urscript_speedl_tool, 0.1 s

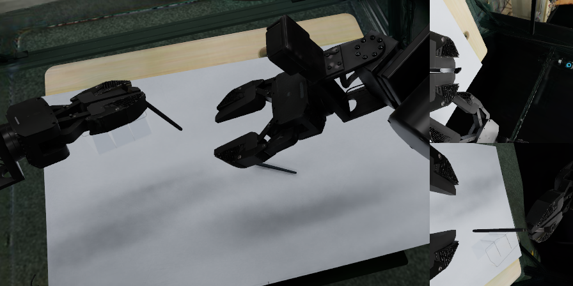R 7 511 241, -77 64 -3, 3 8 100, 51. L -119 457 278, 81 23 54, 59 -36 -72, 6. Camera 718, 0 91 41, 100 0 0

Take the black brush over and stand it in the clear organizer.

speedl(in_tool([-0.004, 0.011, 0.059, -0.14, -0.46, 0.10]), a=5) # right
rq_move(95) # right
speedl(in_tool([0.041, -0.176, -0.123, 0.24, -0.53, 0.31]), a=5) # left
rq_move(255) # left
